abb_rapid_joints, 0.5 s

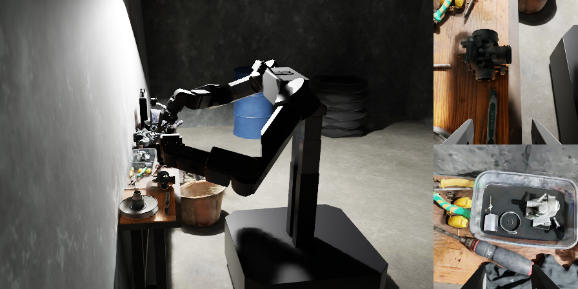R joints -54 46 60 -113 -53 -53 74, 600 -236 180, 57 3 -82, 6 -100 0, 32. L joints 51 -36 -44 76 78 -65 -70, 569 132 163, -2 -71 -71, -100 3 0, 42. Torso joints 200. Base. Camera 629 1684 796, -14 -93 -34, -99 15 0
T_ROB_R: MoveAbsJ [-54.2,46.3,60.0,-113.2,-53.1,-53.5,74.3], vmax, fine, tool0;
T_ROB_R: g_MoveTo 32.0;
T_ROB_L: MoveAbsJ [51.5,-35.7,-44.3,76.4,77.7,-64.9,-69.6], vmax, fine, tool0;
T_ROB_L: g_MoveTo 42.3;
Set_torso [200.0];
Set_base [0.0,0.0,0.0];

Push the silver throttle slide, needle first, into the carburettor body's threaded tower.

T_ROB_R: g_MoveTo 32.9;
T_ROB_L: g_MoveTo 42.2;
Set_base [7.6,-2.9,0.0];
